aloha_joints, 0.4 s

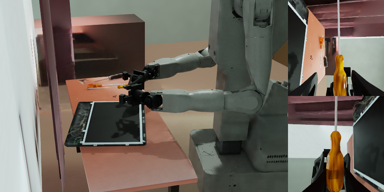R joints -4 -18 28 94 -103 -28 -1, 566 45 170, 57 82 -7, 0 -9 -100, 24. L joints -1 16 -7 -92 100 45 0, 591 105 164, 61 -79 -8, 1 -9 100, 48. Torso joints -485. Base. Camera 606 1826 877, -6 -92 -39, -100 6 0
[-0.019, 0.284, -0.130, -1.607, 1.751, 0.782, 0.004, 0.53, -0.070, -0.319, 0.491, 1.636, -1.803, -0.483, -0.010, 0.27, -0.485, 0.000, 0.000, 0.000]

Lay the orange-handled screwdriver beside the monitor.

[0.037, 0.312, -0.229, -1.579, 1.790, 0.702, 0.001, 0.55, -0.070, -0.319, 0.491, 1.636, -1.803, -0.483, -0.010, 0.00, -0.485, 0.000, 0.000, -0.001]
